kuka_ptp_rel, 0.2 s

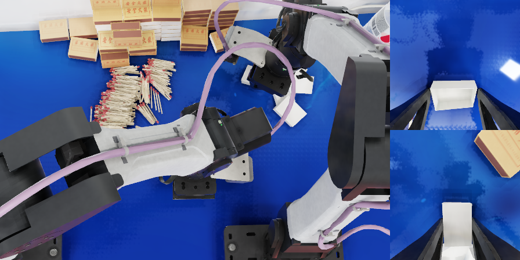R joints -2 103 55 -38 -9 -67, 304 -212 22, 7 16 -99, 91 -41 0, 33. L joints -67 113 67 -44 0 23, 132 -79 13, 0 0 -100, -100 0 0, 60. Camera -2 0 852, 24 -10 -97, -3 -99 10

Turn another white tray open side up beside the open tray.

R: PTP_REL {A1 0.00, A2 -0.01, A3 -0.02, A4 -0.08, A5 -0.01, A6 -0.15}
R: GRIP(22.0)
L: GRIP(61.4)
